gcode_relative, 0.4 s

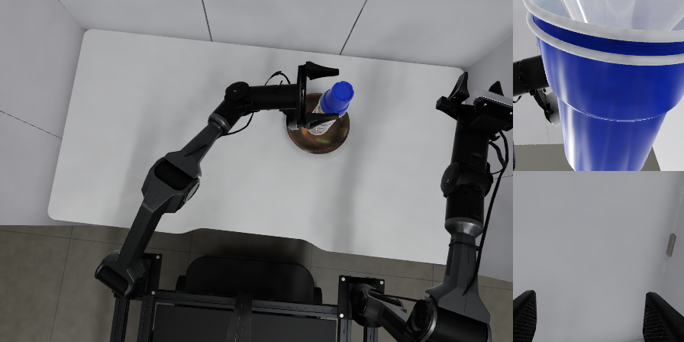R 484 -416 353, 96 -21 -18, -22 -98 0, 58. L 465 -142 269, 7 -96 26, 100 6 -5, 98. Camera 155 -1 1017, 16 2 -99, 11 -99 0

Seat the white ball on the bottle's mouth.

T1 G91 G1 X0.0 Y0.0 Z0.0 A0.0 B0.0 C0.0 S59.8
T2 G91 G1 X-3.9 Y48.4 Z0.3 A12.5 B0.7 C-0.3 S99.4
